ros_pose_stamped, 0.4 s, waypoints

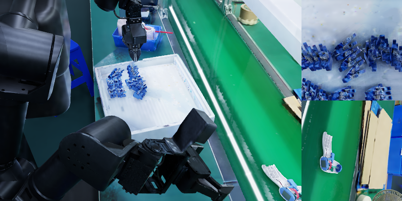R 367 -325 206, 81 22 -54, 27 -96 1, 107. L 256 274 113, -1 -1 -100, -100 -3 1, 0. Camera 161 -708 780, 11 73 -67, 99 -16 -1
right_pose: {position: {x: 0.3665, y: -0.3255, z: 0.2059}, orientation: {x: -0.870, y: -0.123, z: -0.475, w: 0.058}}
right_gripper: {position: 0.1066}
left_pose: {position: {x: 0.2556, y: 0.2737, z: 0.1134}, orientation: {x: 0.719, y: -0.695, z: -0.002, w: 0.005}}
left_gripper: {position: 0.0000}

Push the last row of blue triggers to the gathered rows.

left_pose: {position: {x: 0.2230, y: 0.2825, z: 0.1506}, orientation: {x: 0.714, y: -0.700, z: 0.004, w: 0.000}}
